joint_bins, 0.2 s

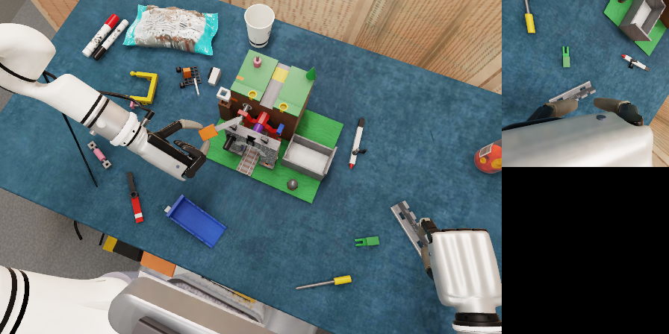R joints 28 -75 -33 -93 -85 109 -26, 292 -302 185, 32 19 -93, 79 48 38, 20, tips -4 75 124, -2 120 131, -9 86 77, -27 86 72, -46 90 69. L joints -59 -61 6 -88 153 50 75, 331 138 166, 86 -40 -32, -51 -63 -59, 21, tips -2 73 133, 0 119 140, 10 86 85, 28 87 81, 46 93 78. Camera 132 -46 767, 28 11 -95, 39 -92 0

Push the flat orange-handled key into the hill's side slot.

128 128 128 128 128 128 128 71 128 128 128 128 128 128 128 128 128 128 128 128 128 128 128 124 131 128 155 144 135 142 0 128 128 128 128 128 128 128 128 128 128 128 128 128 128 128
